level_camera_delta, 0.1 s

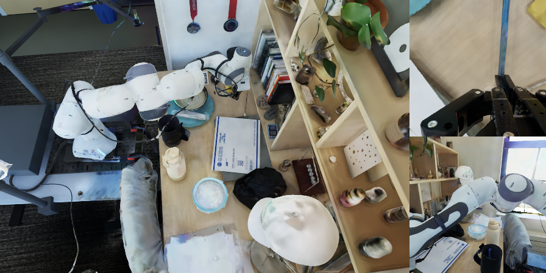R 179 1197 850, 2 100 -1, 59 -1 80, 7. Camera 1266, 0 89 45, 100 0 0

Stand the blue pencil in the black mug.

R489493498502499503493
